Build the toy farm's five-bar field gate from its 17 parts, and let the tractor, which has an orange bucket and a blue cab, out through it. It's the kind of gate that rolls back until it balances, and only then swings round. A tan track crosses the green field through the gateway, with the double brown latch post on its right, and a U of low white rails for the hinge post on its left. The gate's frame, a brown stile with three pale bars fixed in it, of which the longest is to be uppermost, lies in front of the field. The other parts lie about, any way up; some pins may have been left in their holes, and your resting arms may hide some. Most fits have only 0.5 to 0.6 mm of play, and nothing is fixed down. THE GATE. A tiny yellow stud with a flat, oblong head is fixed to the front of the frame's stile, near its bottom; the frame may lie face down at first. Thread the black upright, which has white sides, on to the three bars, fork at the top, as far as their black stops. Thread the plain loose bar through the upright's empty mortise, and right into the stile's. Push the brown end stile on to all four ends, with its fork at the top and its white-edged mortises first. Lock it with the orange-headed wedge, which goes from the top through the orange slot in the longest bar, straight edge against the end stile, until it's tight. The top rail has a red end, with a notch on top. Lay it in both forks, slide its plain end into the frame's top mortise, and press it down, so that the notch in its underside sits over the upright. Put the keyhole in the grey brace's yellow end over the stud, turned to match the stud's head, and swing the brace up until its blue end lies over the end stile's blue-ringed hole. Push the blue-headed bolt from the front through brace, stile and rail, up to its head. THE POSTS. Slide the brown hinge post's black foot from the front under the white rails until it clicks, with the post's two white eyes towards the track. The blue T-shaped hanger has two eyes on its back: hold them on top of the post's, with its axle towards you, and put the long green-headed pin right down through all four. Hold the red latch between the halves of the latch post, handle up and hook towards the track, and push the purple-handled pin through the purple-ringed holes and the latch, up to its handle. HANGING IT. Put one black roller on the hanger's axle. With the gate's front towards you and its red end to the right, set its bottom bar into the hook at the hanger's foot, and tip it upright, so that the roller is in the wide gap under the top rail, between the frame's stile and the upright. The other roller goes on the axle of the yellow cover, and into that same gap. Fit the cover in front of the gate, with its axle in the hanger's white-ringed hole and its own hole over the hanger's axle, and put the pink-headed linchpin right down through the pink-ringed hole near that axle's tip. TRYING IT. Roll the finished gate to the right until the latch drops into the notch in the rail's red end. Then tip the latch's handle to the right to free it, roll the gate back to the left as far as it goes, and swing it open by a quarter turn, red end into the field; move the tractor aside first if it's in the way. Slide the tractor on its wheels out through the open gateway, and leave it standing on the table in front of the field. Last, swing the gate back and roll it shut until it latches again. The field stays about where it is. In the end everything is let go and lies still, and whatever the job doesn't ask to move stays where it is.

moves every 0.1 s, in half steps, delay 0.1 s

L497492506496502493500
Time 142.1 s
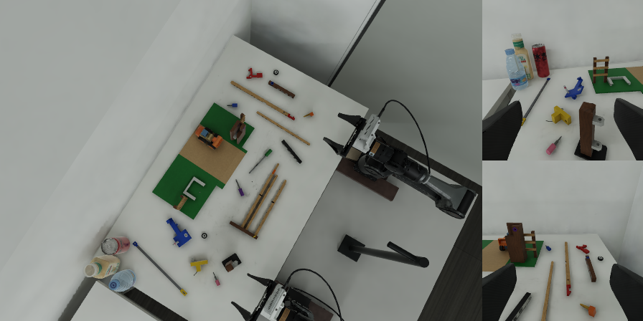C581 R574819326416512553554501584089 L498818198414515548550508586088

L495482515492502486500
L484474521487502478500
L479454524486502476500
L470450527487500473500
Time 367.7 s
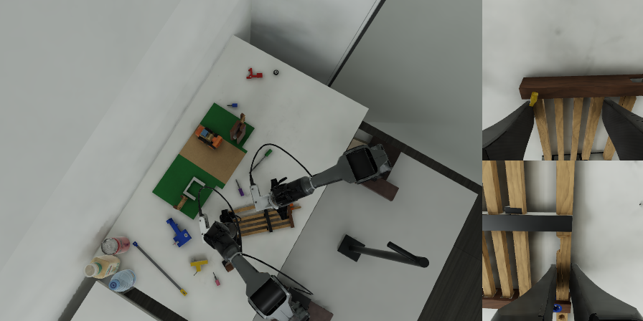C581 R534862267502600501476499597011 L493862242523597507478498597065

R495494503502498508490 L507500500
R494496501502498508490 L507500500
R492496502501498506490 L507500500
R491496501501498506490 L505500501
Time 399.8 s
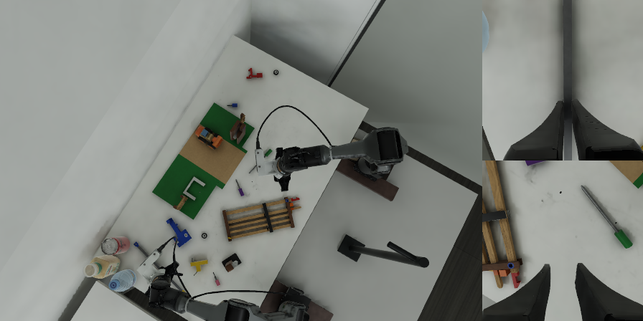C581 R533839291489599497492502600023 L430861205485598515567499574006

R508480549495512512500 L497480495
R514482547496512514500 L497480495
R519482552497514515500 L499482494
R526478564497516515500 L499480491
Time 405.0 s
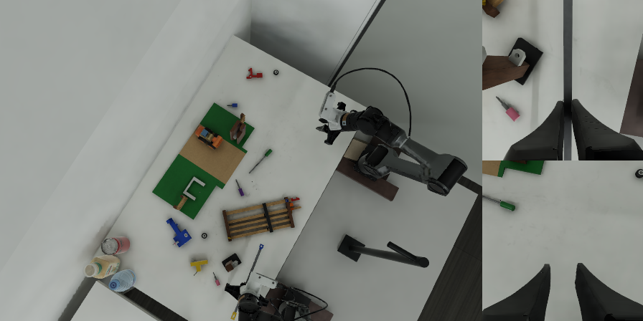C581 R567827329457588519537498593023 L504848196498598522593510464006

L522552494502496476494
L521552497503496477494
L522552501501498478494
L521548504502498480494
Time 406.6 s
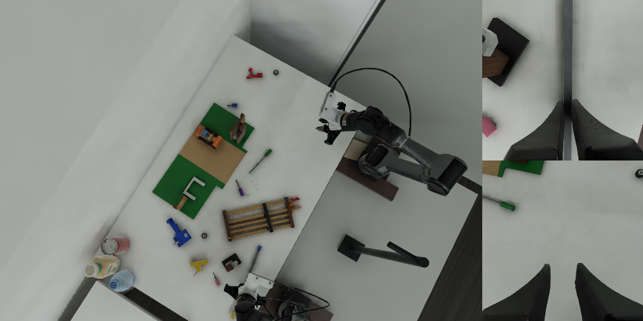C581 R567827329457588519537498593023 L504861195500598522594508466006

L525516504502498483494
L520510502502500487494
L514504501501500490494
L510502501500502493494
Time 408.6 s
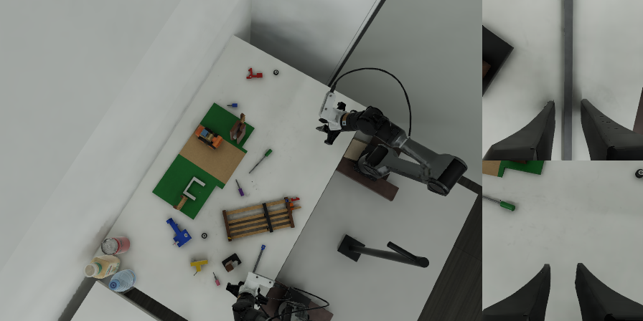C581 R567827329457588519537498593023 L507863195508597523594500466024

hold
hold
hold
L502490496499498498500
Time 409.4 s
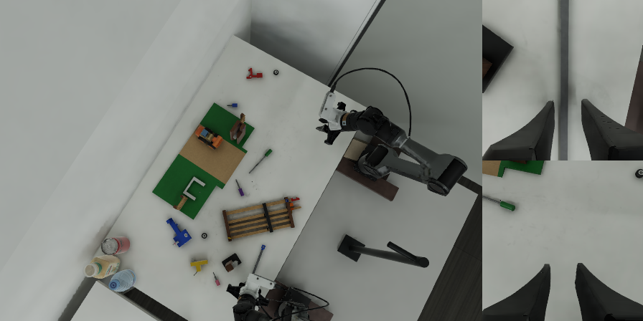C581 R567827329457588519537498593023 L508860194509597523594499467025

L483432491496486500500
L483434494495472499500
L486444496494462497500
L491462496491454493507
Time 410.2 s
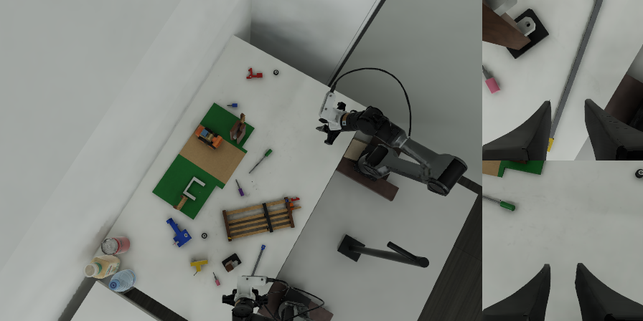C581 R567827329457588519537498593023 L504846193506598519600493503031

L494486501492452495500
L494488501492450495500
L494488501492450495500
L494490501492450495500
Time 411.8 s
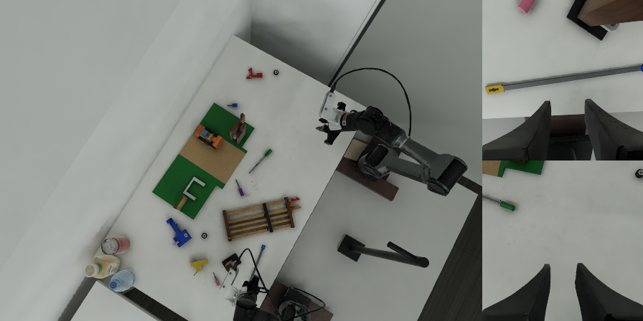C581 R567827329457588519537498593023 L505844192507599510539488591031

L487496501492450502500
L487498501493452504500
L487498501493452504500
L487498501493452504500
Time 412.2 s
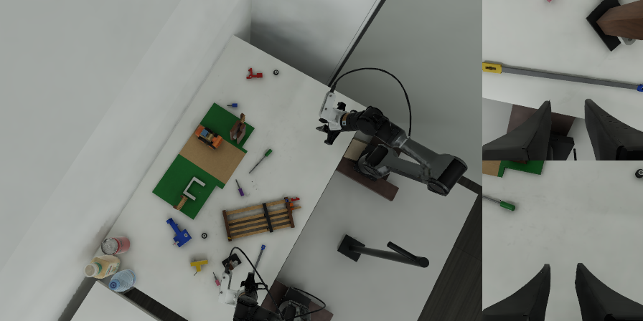C581 R567827329457588519537498593023 L506845192507599508512491599031

L487500501493450504500
L487500501494450506500
L486500499494450506500
L487502498494452506500
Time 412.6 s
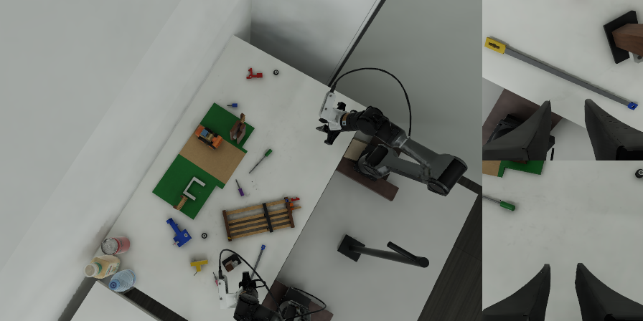C581 R567827329457588519537498593023 L506845193507600506484495599031

L487504498494452506500
L487504498492452507500
L490506499491452505500
L492506498493450504500
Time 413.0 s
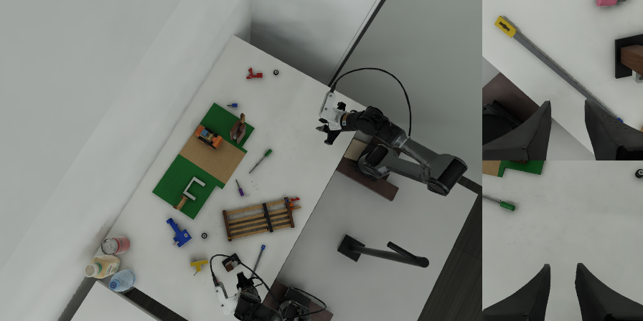C581 R567827329457588519537498593023 L506845193506600505458498591031

L491508496494450506500
L491510496494452506500
L491510496492452507500
L491510496492452507500
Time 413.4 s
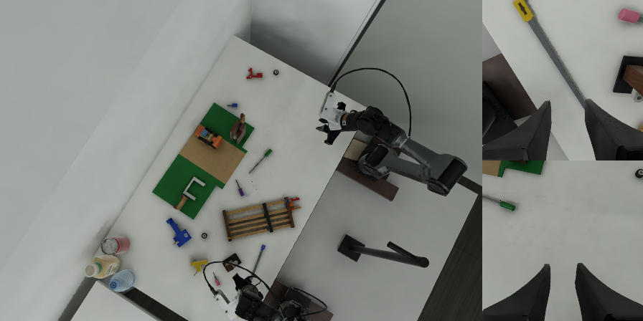C581 R567827329457588519537498593023 L507846193505600504434500575031

L491512496492452507500
L491512496494452506500
L491514496494452506500
L491518496494456506500
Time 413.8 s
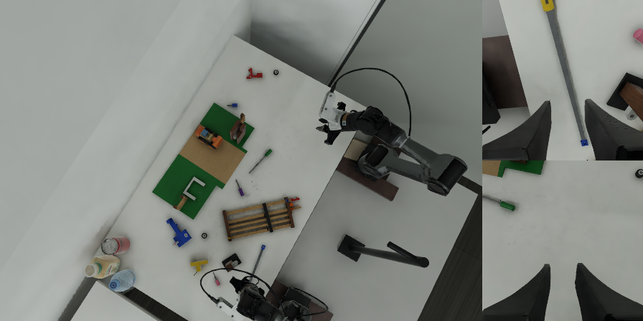C581 R567827329457588519537498593023 L507847193503600503415501553031

L491520496494460506500
L491524496494474506500
L490526494494488506500
L490526494496496505500
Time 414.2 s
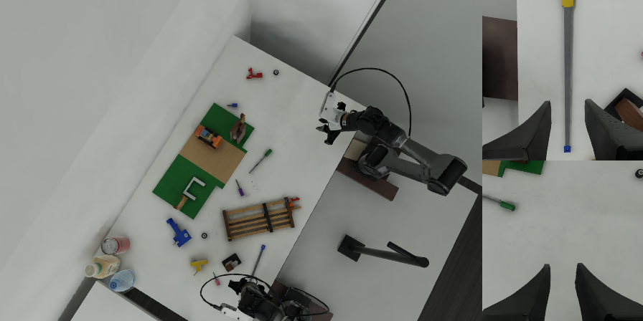C581 R567827329457588519537498593023 L507849193502600502406501534031

L490524494496500505500
L491524496
L491524496
L491518496
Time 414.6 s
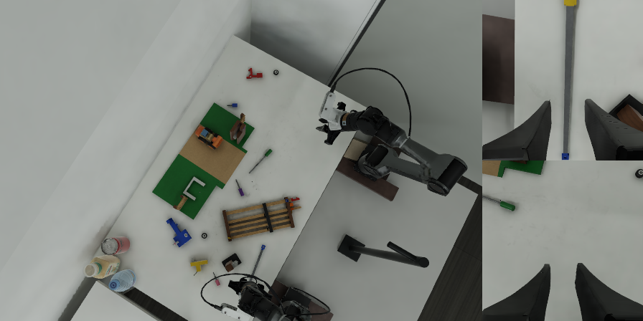C581 R567827329457588519537498593023 L507852193502600502405501532031

L491512496
L491508496
L492506495
L494504494
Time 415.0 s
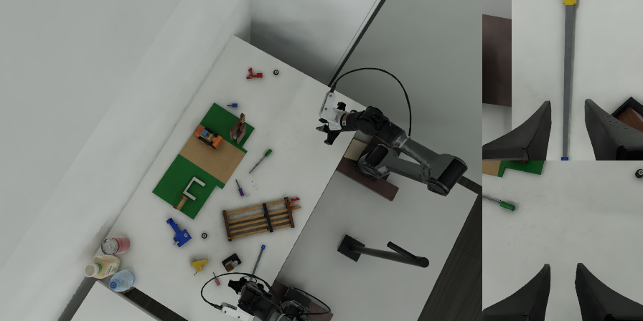C581 R567827329457588519537498593023 L507854193501600502405500533031

L495502496
hold
hold
hold
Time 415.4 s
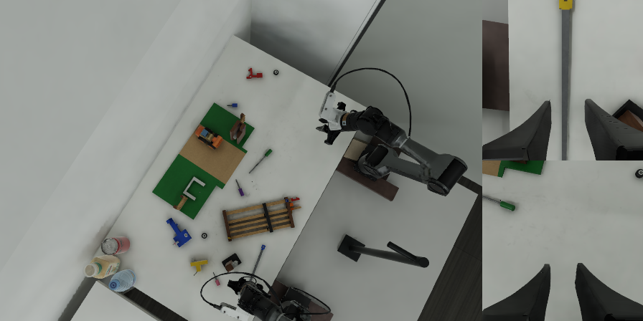C581 R567827329457588519537498593023 L506854193500600501406500533031

hold
L505514504502502499485
L507526508501504497485
L506524506501504497492
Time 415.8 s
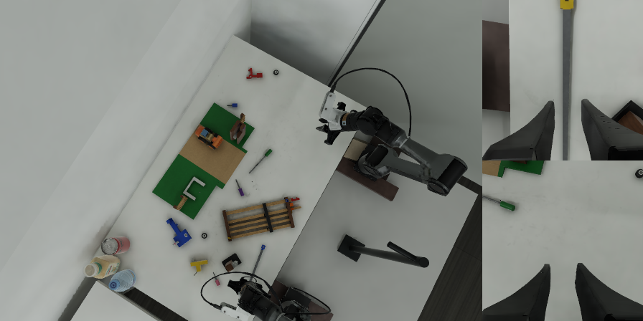C581 R567827329457588519537498593023 L507855193501600500406501534021

L503522505
L503522505
L505524504
L503518505
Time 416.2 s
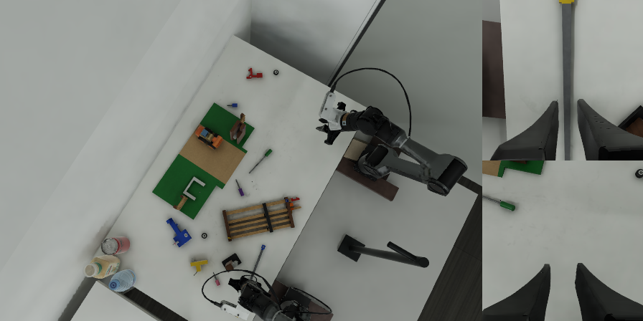C581 R567827329457588519537498593023 L507859193501600500407501536017

L501516506
L501516506
L503516505
L502516503
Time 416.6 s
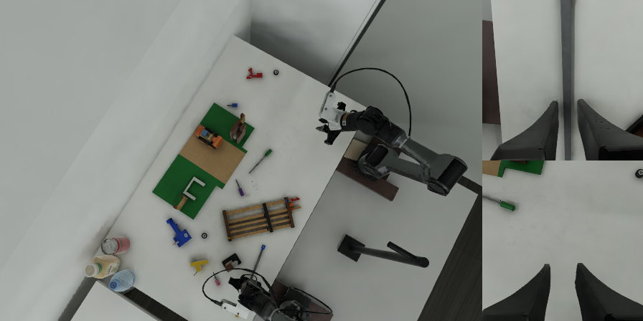C581 R567827329457588519537498593023 L507862193500600500407501536017

L502510503
L502506503
L502502503
L504500502
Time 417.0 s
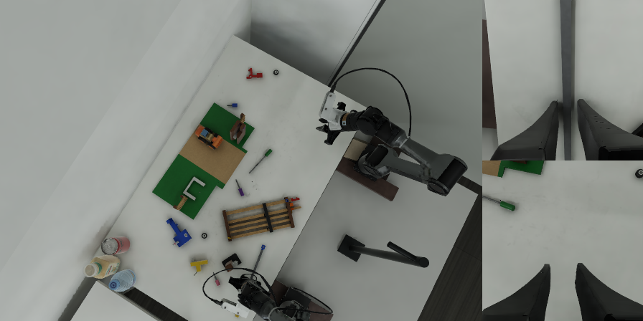C581 R567827329457588519537498593023 L507864193500600500407500536017

L504500502
L504500502
hold
hold
hold
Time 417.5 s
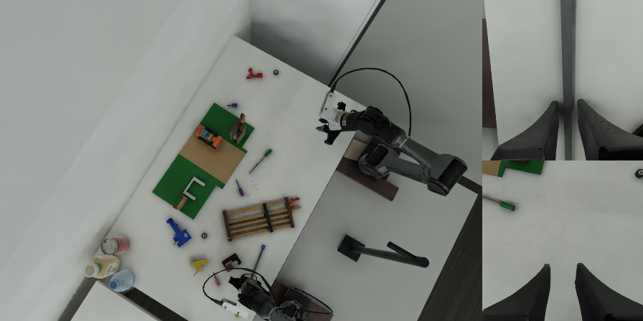C581 R567827329457588519537498593023 L507864193501600500407501536017

hold
L500502500
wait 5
L502500499
hold
hold
hold
hold
L500500500500500500483
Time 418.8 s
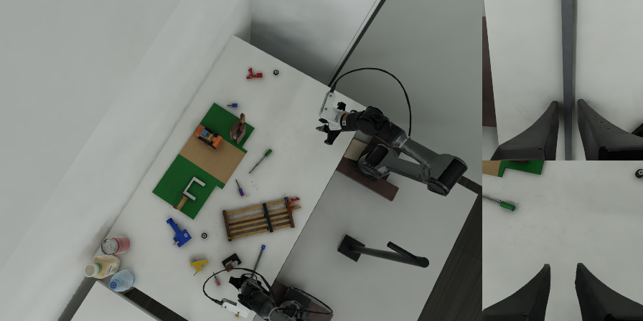C581 R567827329457588519537498593023 L507864194501600501407501536017

L500500500500500500483
L503500498499502498493
L503500498499502498494
L503500498499500498494
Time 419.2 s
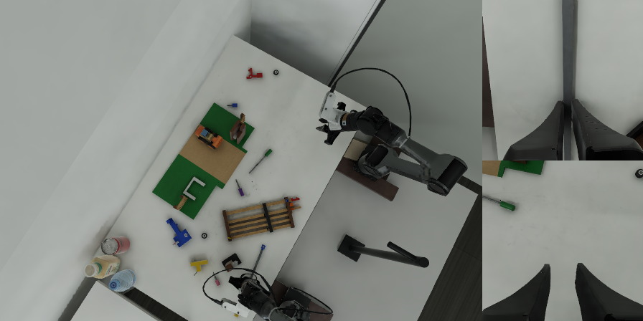C581 R567827329457588519537498593023 L507864194500600501407500536007

hold
hold
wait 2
R487486494500494500524 L502500499499500498516
R474472487501488497524 L502500499499500498516
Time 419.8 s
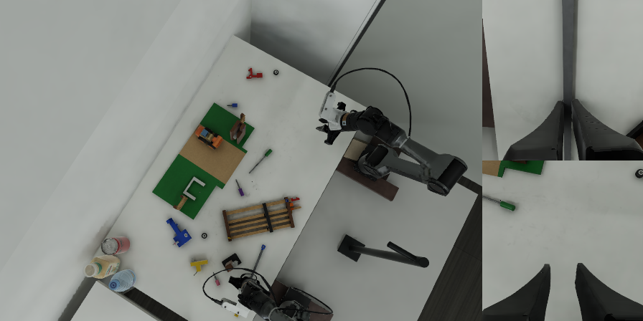C581 R567827329457588519537498593023 L507864194500600501407500536007

R450466478503482501511 L502500499500500500511
R436470470505478501500 L492500502
R429472470506478503500 L490500503
R424476466506478506500 L490500503
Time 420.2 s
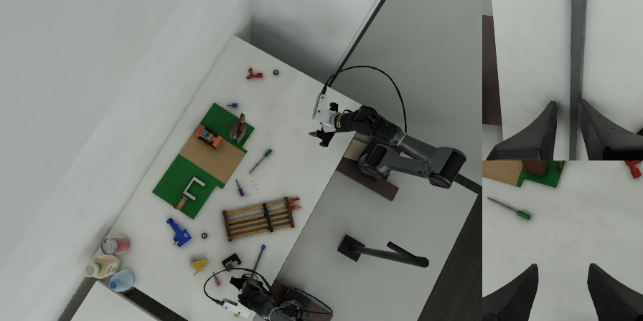C581 R561822326455588516530498596046 L508864193503600500407502536020

R421478461508476509500 L490500503
R421480456508476509500 L490500503
R440482468507482508500 L490500503
R442482465506484510500 L491494501
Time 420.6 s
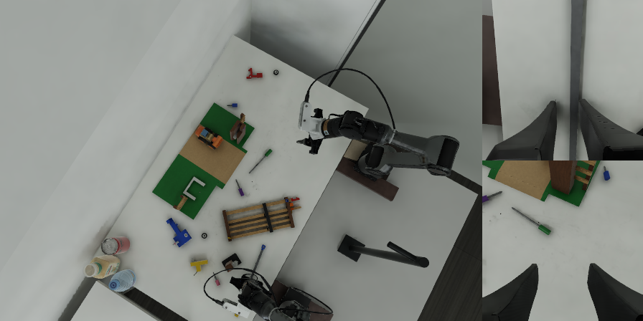C581 R548819318451587510515497599046 L508864193503600500407502536020

R439482455506482510500 L493488500499502503500
R431480446505478513500 L494482497
R445482458504484511500 L492482498
R448482454505484513500 L485476502501500506500
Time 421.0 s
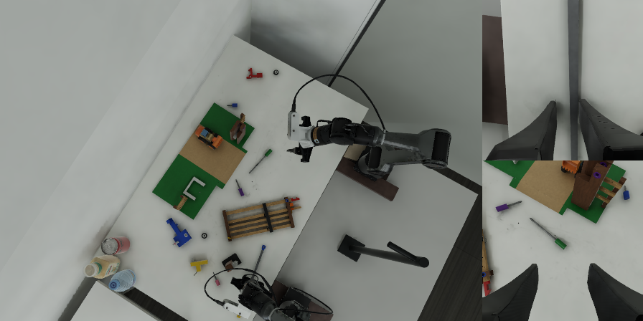C581 R539818311448586506505497600046 L510863193505600499407505536020

R445480446505482513500 L481470504502500508500
R439478436505480516500 L480464505502500508500
R453480451504484514500 L478470506501500509500
R455480447504484514500 L476468503501502509500
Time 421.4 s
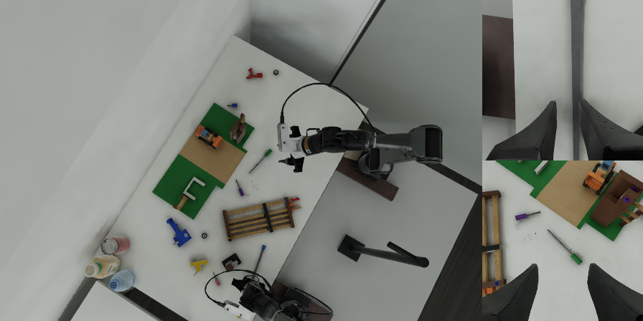C581 R532818302446584501495496600046 L510861192505600499407505535020

R455478439502482515500 L474462499502504511500
R447476426503480517500 L473458497503504510500
R458474444502486515500 L474464499503506510500
R461474442502486515500 L472466496502506511500
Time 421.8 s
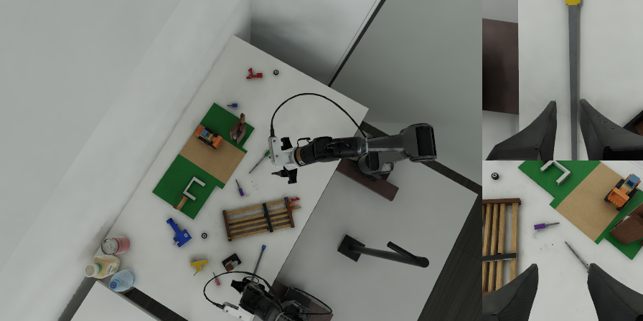C581 R526818292445583495486496599046 L510857192504600500407504536020

R460474433500484516500 L470462492503506512500
R457472423499482519500 L468458489504506514500
R465472437501484518500 L471466489504506514500
R467470436499486519500 L465460484501510518500
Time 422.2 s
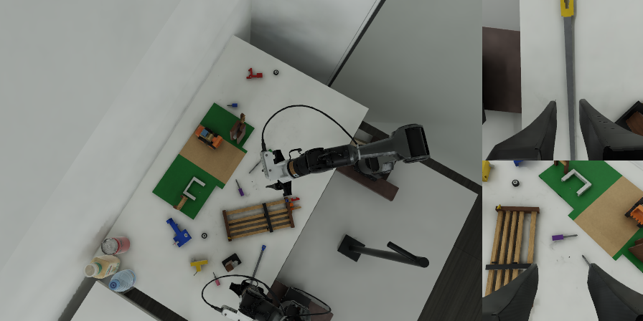C581 R521818281444582490478497598046 L508853190502600501407502537020

R467470429499484519500 L458450476501514521500
R463468417498482520500 L454440469501518525500
R471468436497486518500 L460450475501516521500
R473466435497486518500 L461450474499518522500
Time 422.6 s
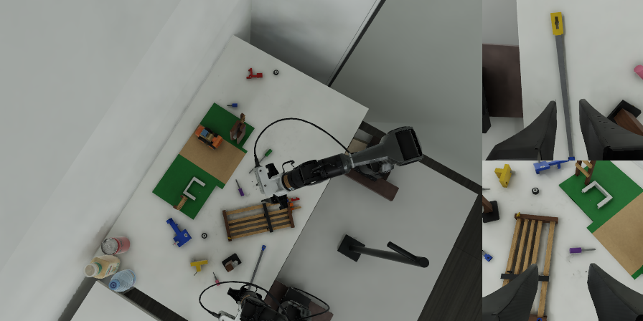C581 R517819270443581485471497596046 L505847186496600502409496542020

R473464426497486518500 L457448470495520524500
R470464413495484519500 L454440465493524527500
R477462433495486519500 L458450472494520525500
R477462433495486519500 L460450472494520525500
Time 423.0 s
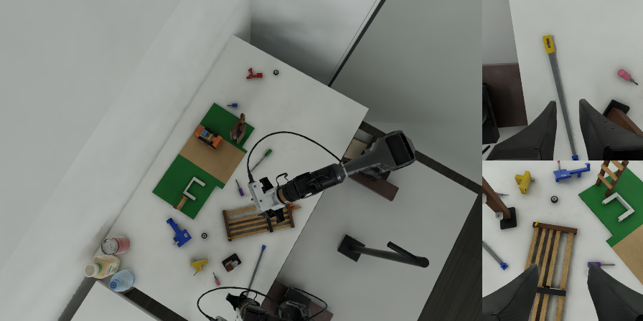C581 R513820259443580480464498593046 L502842182490599502414490551020

R476460424496486521500 L458446469492520526500
R473460411493484520500 L456440465488524528500
R479458429493486520500 L460448472489520525500
R478458432493488520500 L460448472486520524500
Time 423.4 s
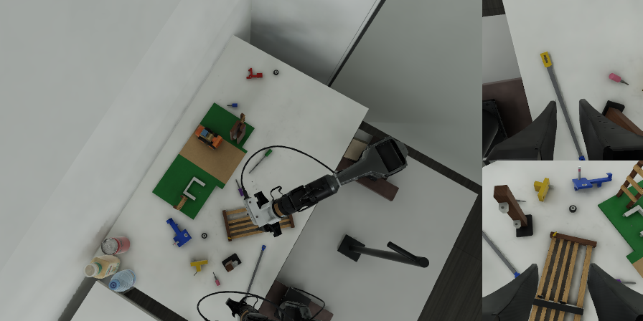C581 R510822247444579475458498591046 L500836177484599501421487560020

R476456424492488521500 L461444469486520524500
R473456411492486521500 L458438464484524528500
R480454431492488521500 L461446469487520526500
R478454432491490519500 L464446470485520525500
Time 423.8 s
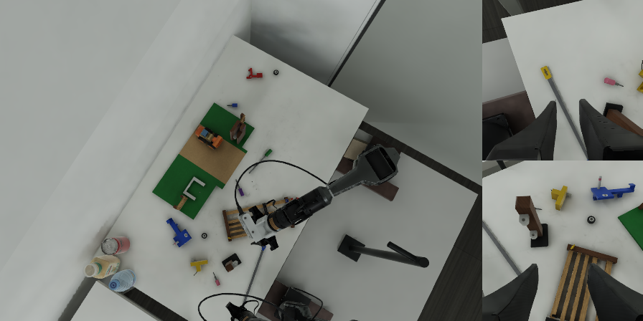C581 R507825236445578471453499588046 L498831174478598498428485568020

R473456426491490519500 L465442467483520526500
R466456415490488522500 L463436464481522527500
R476452435492490521500 L464444470484518524500
R470456441492492518500 L466438469481520527500
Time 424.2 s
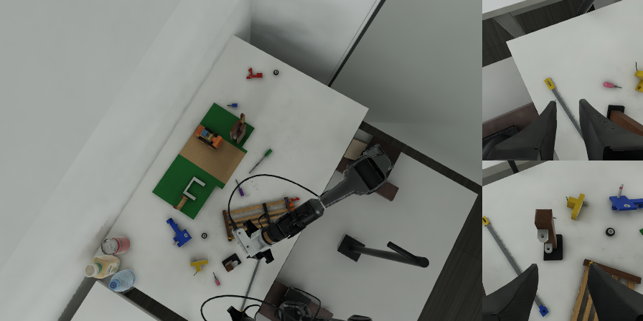C581 R504830225446578468449500586046 L497826170472596496437485576020

R460460440492494518500 L467430464479524531500
R462458448492494518500 L468430465481522530500
R467462459492494518500 L469424460474526531500
R465458467492496518500 L471418459473528532500
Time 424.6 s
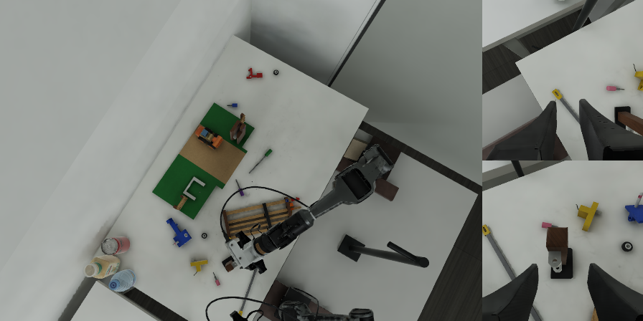C581 R498835218446577467447500585046 L496822166466594492446487583020

R471442475491496519500 L474412455468530537500
R483428482492496521500 L474414460468528540500
R490416487492496521500 L474424467470522536500
R491408489490496522500 L470428469474516539500
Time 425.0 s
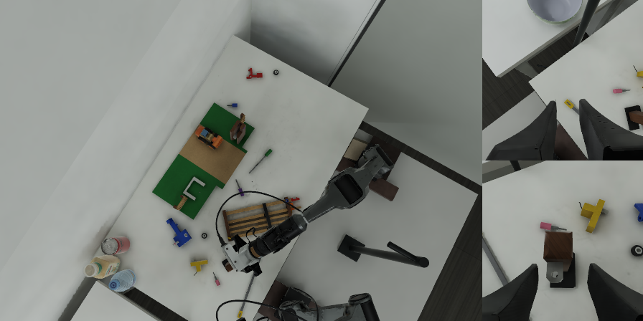C581 R495841215447578467447499585046 L497814160456589488461493592020

R491410489490496522500 L468430470475512540500
R491410489490496522500 L468430470475510540500
R493418492491498519500 L469440474479508535500
R497436495494498513500 L469446474481502534500
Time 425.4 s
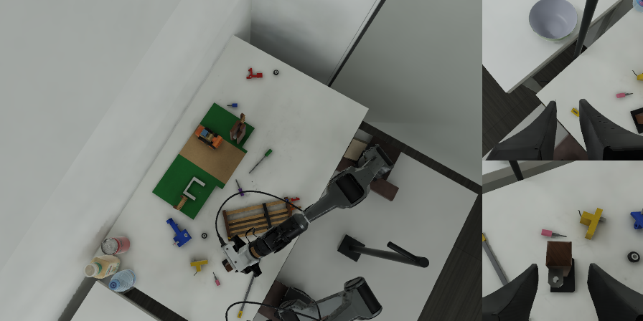C581 R494836214444575465446499584046 L498809158446583485469497595020

R500462496495498508500 L466446474482500536500
R501486497 L467444471481496539500
L466444469481494539500
L466444469481494539500
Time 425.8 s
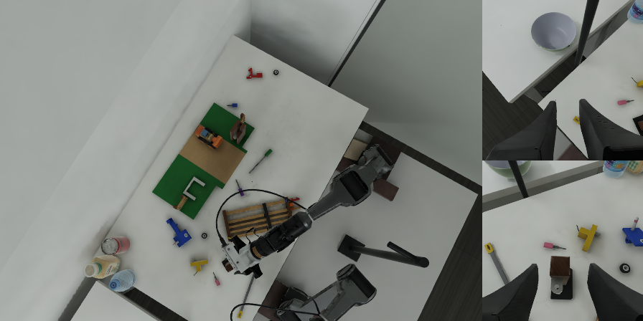C581 R493830214440571463446498584046 L497807157439577483471497596020

R502504499 L469448472484494532500
R502504499 L471450475486494527500
L474452476488494523500
L474454476489494520500
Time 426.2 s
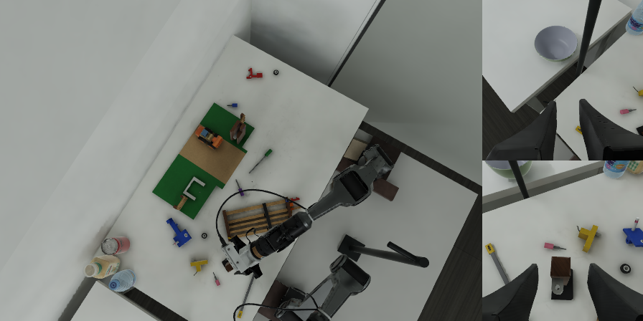C581 R493830214440571462446498584046 L496806157433572481471498596020

L475456477489494520500
L475456477491494519500
L478460478492494518500
L483466482492494514500
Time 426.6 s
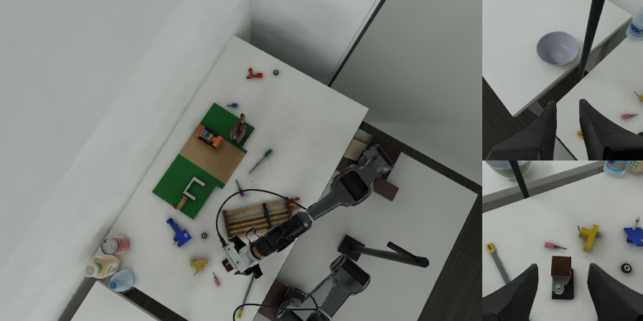C581 R494830213440571462446499584046 L495804156431569479470499595020

L489476486493496509500
L494486490496496505500
L500496493
L502500496
